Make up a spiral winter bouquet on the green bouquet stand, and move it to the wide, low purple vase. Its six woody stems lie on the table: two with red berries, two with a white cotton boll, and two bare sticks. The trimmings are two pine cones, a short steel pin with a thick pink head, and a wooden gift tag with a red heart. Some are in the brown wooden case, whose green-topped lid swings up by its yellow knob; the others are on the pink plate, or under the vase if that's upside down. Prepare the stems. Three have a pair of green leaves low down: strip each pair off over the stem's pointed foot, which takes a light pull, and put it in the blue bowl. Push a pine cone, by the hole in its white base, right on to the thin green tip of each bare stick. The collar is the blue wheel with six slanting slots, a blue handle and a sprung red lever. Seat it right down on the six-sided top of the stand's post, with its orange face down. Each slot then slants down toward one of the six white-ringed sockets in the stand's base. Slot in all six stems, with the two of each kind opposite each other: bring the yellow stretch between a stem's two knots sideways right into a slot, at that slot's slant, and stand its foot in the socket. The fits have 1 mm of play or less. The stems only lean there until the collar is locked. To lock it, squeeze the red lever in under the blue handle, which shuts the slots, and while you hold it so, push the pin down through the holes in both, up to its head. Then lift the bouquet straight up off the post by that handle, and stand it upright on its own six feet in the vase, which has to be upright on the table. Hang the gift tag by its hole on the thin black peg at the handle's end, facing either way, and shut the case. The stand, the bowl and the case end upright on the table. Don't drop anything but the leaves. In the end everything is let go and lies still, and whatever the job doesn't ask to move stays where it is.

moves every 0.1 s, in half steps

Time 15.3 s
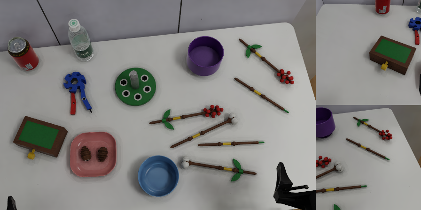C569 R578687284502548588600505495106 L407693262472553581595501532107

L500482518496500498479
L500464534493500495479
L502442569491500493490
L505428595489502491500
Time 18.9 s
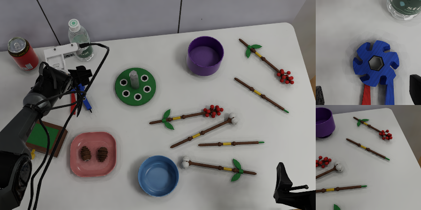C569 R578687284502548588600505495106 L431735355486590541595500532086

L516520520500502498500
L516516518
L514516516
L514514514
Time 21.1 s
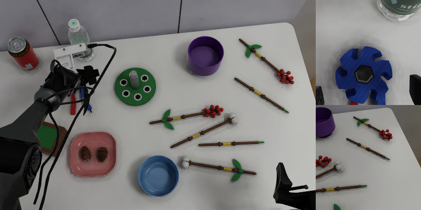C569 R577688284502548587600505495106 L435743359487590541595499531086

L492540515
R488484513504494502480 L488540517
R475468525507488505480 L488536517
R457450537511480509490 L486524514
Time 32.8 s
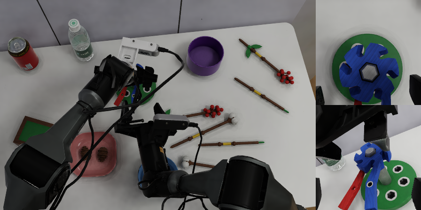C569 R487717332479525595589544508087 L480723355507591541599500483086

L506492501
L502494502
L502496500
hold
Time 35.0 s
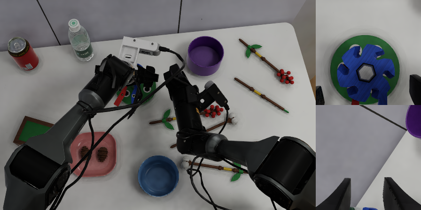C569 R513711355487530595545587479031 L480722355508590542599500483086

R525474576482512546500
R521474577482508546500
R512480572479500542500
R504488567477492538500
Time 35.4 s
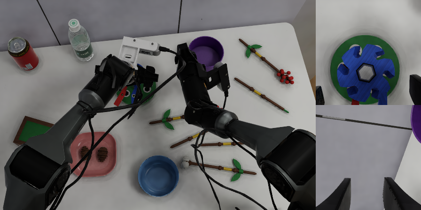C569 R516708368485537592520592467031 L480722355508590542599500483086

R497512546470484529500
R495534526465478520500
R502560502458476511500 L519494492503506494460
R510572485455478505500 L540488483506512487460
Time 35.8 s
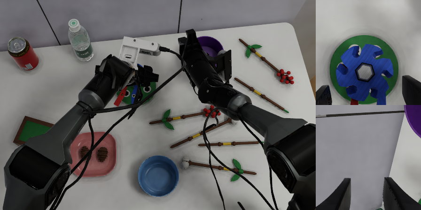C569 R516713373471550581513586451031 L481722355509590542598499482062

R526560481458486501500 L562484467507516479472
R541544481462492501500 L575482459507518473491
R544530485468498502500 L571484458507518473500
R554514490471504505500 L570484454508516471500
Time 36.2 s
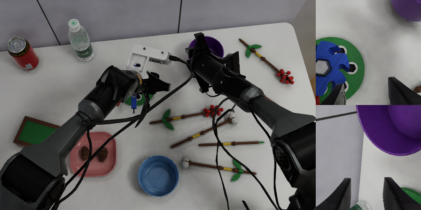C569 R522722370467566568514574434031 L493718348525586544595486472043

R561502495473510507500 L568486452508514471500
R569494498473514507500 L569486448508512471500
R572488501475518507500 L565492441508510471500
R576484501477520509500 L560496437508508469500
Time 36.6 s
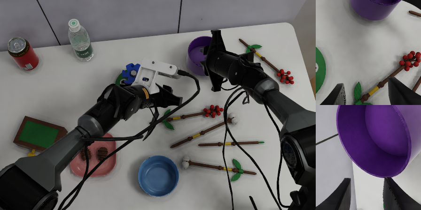C569 R533723370470574560504564423031 L503716338542579544589473464043

R577482499479522510500 L556500436508506469500
R579482497478522512500 L536510432509498473500
R581484496478524512500 L517518429509492475500
R575484493481522510500 L504520436509490479500
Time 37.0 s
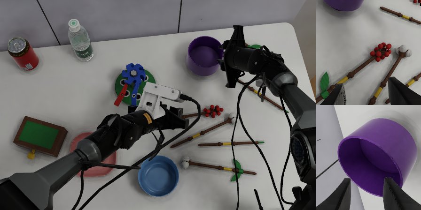C569 R545722370473580554490554416031 L509718325553571547584462463043

R572490488481524510500 L480524445508484485500
R570496484481522508500 L460524451509482491500
R573500483481524508500 L445528451510478497500
R573504479479522506500 L437530456510478503500
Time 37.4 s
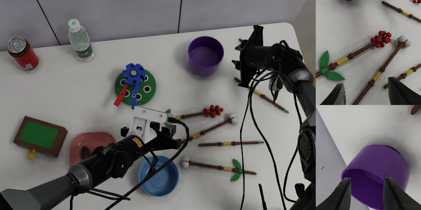C569 R557723369477584549476544414031 L504722315552566554585459468043

R572508474477522505500 L428532461511478507500
R570512472477522505500 L421532466509478509500
R547510477483516504500 L444522479507486507500
R546520471481516504500 L444524481507486509500
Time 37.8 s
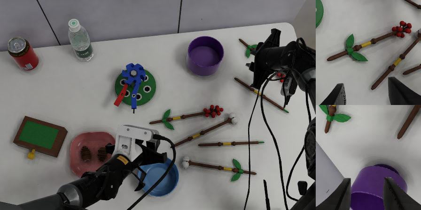C569 R566724366480588544465535413031 L493726309544565561590463475043

R549528464477516503500 L436530478507486513500
R560538455471520503500 L423536473506484517500
R545532463478514501500 L442528483505488513500
R541538457476514501500 L439528485504488515500
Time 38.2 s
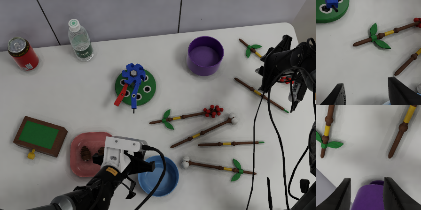C569 R574728362482591537456527414031 L484730305535567566593470480043

R542542449472514501500 L431532484506486519500
R552550440468518502500 L420538478505486523500
R538540450474514501500 L439528487504488519500
R534538448476512501500 L441528487502490518500
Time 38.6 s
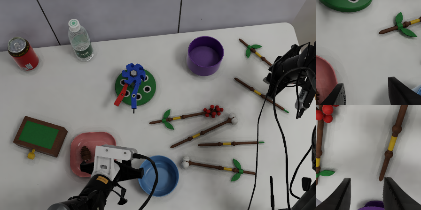C569 R580733357485595529450517415031 L474735302525568569597480485043

R531536447476512501500 L441528487502490520500
R533538446474512501500 L435530486501490522500
R528534449476512501500 L441530487502490520500
R524528454480510502500 L451526490502492518500
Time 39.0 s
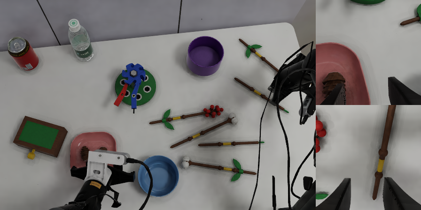C569 R584737351486597521445510417031 L467737300516569570599488488043

R519524458482508502500 L457524491500494516500
R517522462482506500500 L461520491500494516500
R514520463484506500500 L465520492500496514500
R512518465484506500500 L466520494500496514500
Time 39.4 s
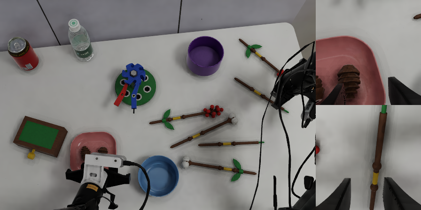C569 R587739348487598517442506419031 L463739299511570571599493490043

R512516465486506500500 L466518494498496514500
R512516465486504502500 L468516494499496512500
R512516465486504502500 L469518492499496512500
R508514471488504501500 L472514495501496510500
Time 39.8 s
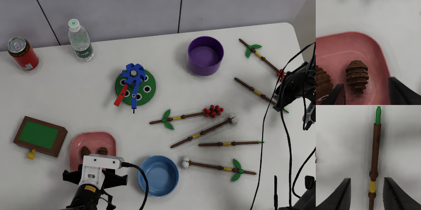C569 R588741346487598514441504420031 L460740298509570571600497491043

R505510474490502501500 L478512495501496510500
R503508478490502501500 L482510498499496508500
R502508480492502501500 L482510498499496506500
R502508480492502501500 L484510498499498506500
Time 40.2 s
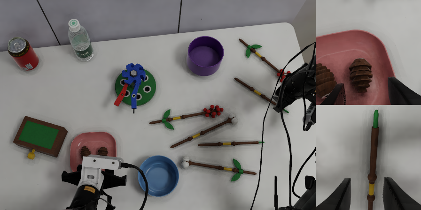C569 R588741346487598513440503420031 L459740298507570571600498492043

R502506480492500501500 L486510498499498506500
R502506482492500501500 L486508498
R501504488 L490506499
R501502494 L494502499
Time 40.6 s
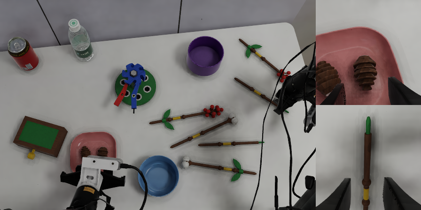C569 R588742344487599510440500420031 L458741298505570571600501492043

hold
hold
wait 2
R498512502 L501506510500500500493
R496526503 L504512519502500500493
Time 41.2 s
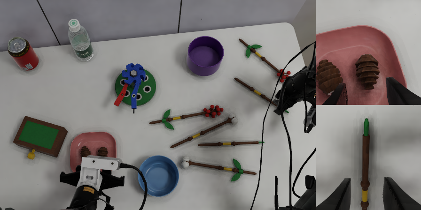C569 R588742343487599509440499420031 L458742298505571571600501493040

R495538507 L507520527
R495540511504500500500 L514520532
R492534515506500501500 L519516530503502494500
R492528513506500499500 L519512528503502494500
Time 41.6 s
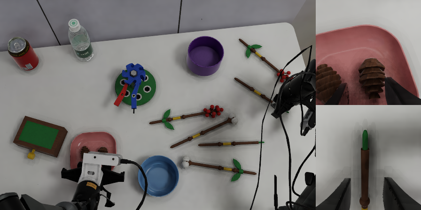C569 R589749343487599508439498421031 L457747301503571570600502493037

R490522513506500501500 L517508524503502494500
R490520513 L515506522
R490518513 L514506520
R491512511 L512504516
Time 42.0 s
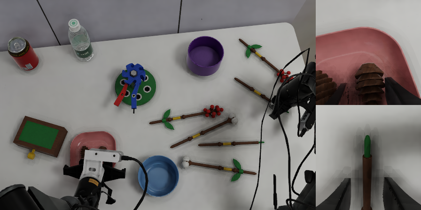C569 R589753343487599508439499421031 L457749304504571570600501493037

R491512511 L512504516
R491512511 L514504518
R491512511 L514504518
R491508509 L512500514
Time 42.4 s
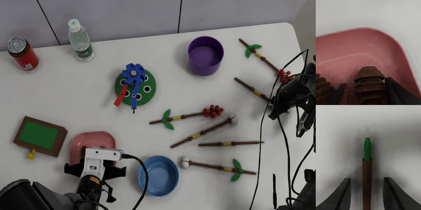C569 R588754343487599508439498421031 L458750305504571570600501493037

R491506509 L513496510
R491504509 L513494508
R491504509 L511494507
R491506509504498500470 L511496509502502496464
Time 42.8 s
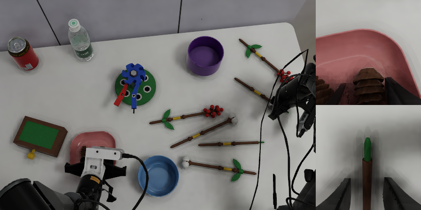C569 R588754343487599508439498421024 L458750306504571571600501493033

R491506509504498500470 L509496507502500496464
R493506509504498500485 L505498505500500498473
R495506507504500498494 L502498502500500500473
R495504505504500498494 L500500500500500500473
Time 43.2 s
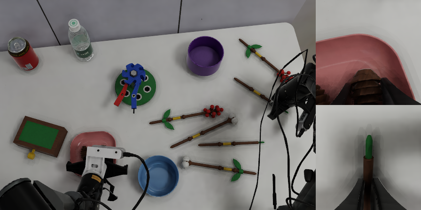C569 R588754344487599508440499420007 L459750306505570571600500493028

R495506505504500500494
R497506506
R498504504
R498506500
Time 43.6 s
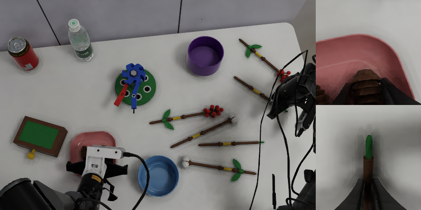C569 R588754345487599510440500420007 L459750306505570571600500493028

R498506498
R498504498
R498506498
R498506498
R498504498
R498506498
R498506498
R498506498
R498506498
R498506498
R498506498
R498506498
R498506498
R498504498
R498506498
R498506498 L500488498
R498506498 L500476496
R498488498 L500458496
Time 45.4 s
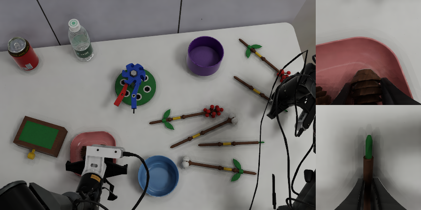C569 R587754345487599510440500420007 L459748307505570571600500493028

R498472498 L500446496498500500490
R498450498498500498494 L502448496
R500430500500496498494 L506456497
R503424508507488493494 L528466501495504489490
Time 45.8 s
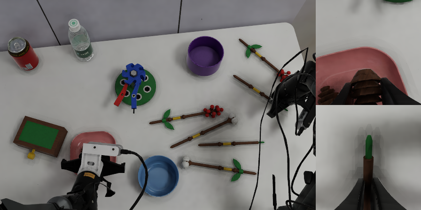C569 R587750345487599510440500420007 L458740306504571571600501493028

R508432515512478487494 L550474506494506481490
R508450519516472484494 L573474509491510473490
R508460521516466482494 L585470510488512466490
R508468521516472484494 L578470507490512469490
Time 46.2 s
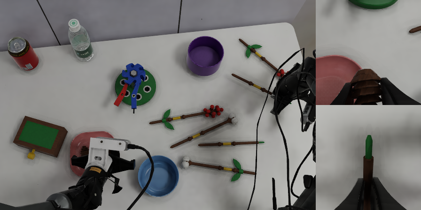C569 R587745347491599515452509413007 L468737307517573566599487489028

R508470519516472482494 L576460507490512469490
R508470519516472482494 L577452509490514469490
R506470519516472484494 L575450509492514469490
R506468521516470482494 L569438514494510469490
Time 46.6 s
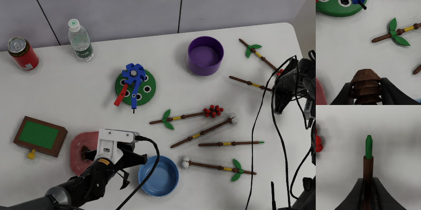C569 R587744350496598521466519408007 L480732308533573560594471484028

R504466521516468482494 L560428519494508469490
R504466521516472482494 L552428522495506471490
R503464523519468480494 L540424523494498467490
R501462526521464478494 L529420524492490463490
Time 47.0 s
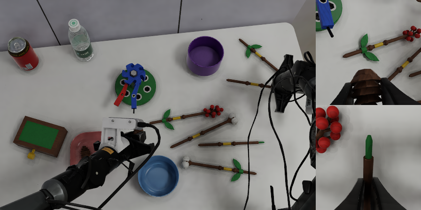C569 R587743353500596528484528405007 L487722312544569557588455486028

R498458530521458476494 L531426512484488462490
R496456532521458474494 L539434497478490461490
R494454532521458472494 L549438478472496462490
R492454531523458473494 L558436467466502462490
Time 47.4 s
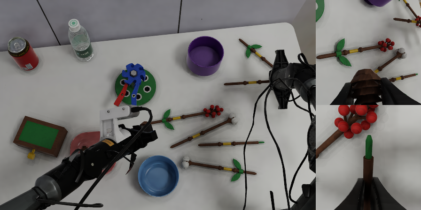C569 R585740358504592538509537408007 L492714312554566552578437498028

R490454529521460474494 L554422468468508466490
R491454527521462476494 L548412471471514472490
R493458521516470482494 L533422480478512479490
R491458521516470482494 L513420492480510485490
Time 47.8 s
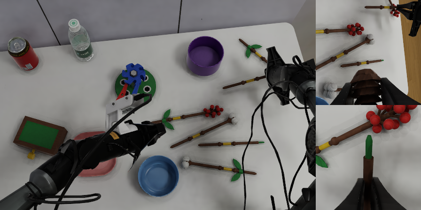C569 R583738361505589546528543414007 L500704308565565539569427506028

R489456521519468480494 L498414500477510489490
R492458519516472482494 L494422503481508492490
R487454521519468478494 L481440504476506497490
R483452522521466476494 L473456505468504500490
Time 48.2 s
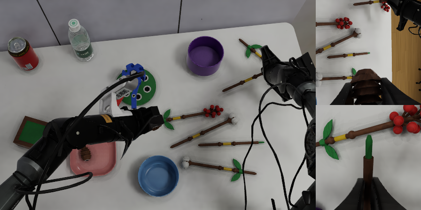C569 R580735364504585553547545424007 L498692310570566528565425514028

R477448523523460475494 L474484497459502503490
R475448525523458473494 L477508489455500507490
R473446525523458473494 L484518484461498509490
R471446523523460473494 L488518482467498508490
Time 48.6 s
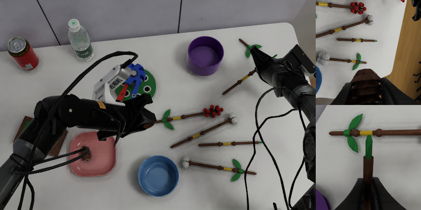C569 R575731367501579561568544442007 L494693309567573514567433532028

R468446518525460473494 L493508487479500506490
R466446518525458473494 L499500494490502501490
R464446516526458471494 L500496498
R462444516526458471494 L502494498
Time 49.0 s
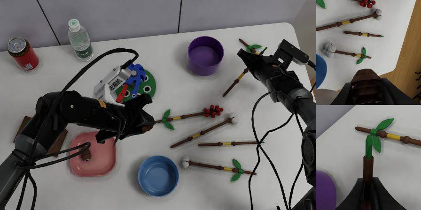C569 R569728369496572569584539464007 L493694308565575509568436536028

R460446513525460473494 L502492498
R458446511525460473494 L502492496
R457446507527460473494 L502494498
R457446505527460473494 L502496498
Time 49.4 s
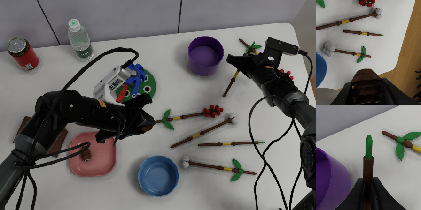C569 R561724370488566574595530488007 L493694308566575508568436536028

R455448503527460473494 L502496498
R453448502527460473494
R450448498529460473494
R448448496529460475494
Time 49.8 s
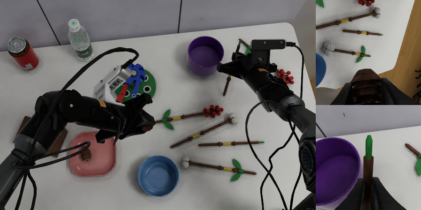C569 R553721370479559578598518513007 L493693308566575508568436536028

R448450494529460475494
R447450492529460475494
R445452487531460476494
R445454485531460478494
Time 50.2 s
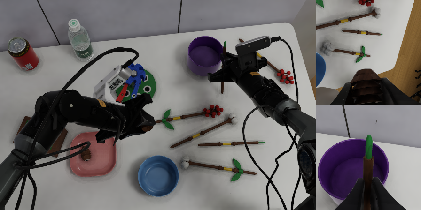C569 R544718368468553579593503536007 L493693308566575508568436536028

R444454483533460478494
R444454479533462478494
R443456475533462478494
R443456473533460480494
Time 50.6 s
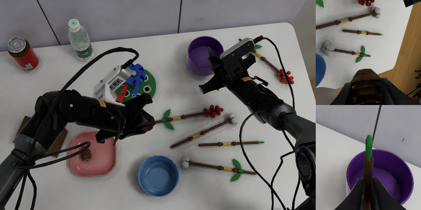C569 R534716364456546577583487555007 L493693308566575508568436536028

R441458471533460480494
R442460467532460482494
R442462463534460482494
R442464461534460484494
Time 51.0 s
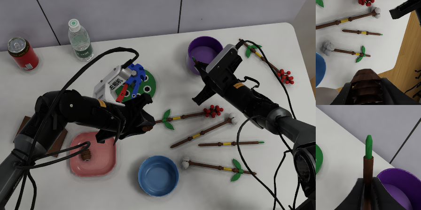C569 R524714358443541572567471569007 L493693308566575508568436536028

R443466457534460484494
R441468453534460486494
R444470449536460486494
R444470447536460488494
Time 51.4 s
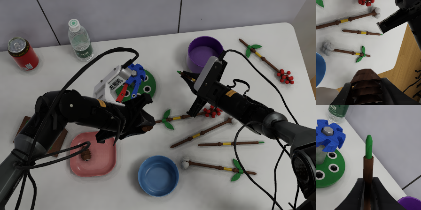C569 R514712349431534563547456576007 L493693308566575508568436536028

R446472443536460488494
R447474439535460490494
R450478434535460492494
R453478436533464494494
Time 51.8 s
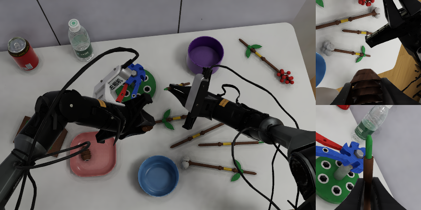C569 R505711339419528551527441576007 L493693308566575508568436536028

R467482454525474495494
R475484461521478496494
R478484465518480498494
R480484465518480498494
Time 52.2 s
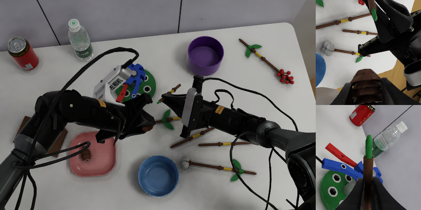C569 R501710332413525543517433572007 L493693308566575508568436536028

R481486470516482498494
R486488478512486499494
R490490483510490499494
R492490483510490499494
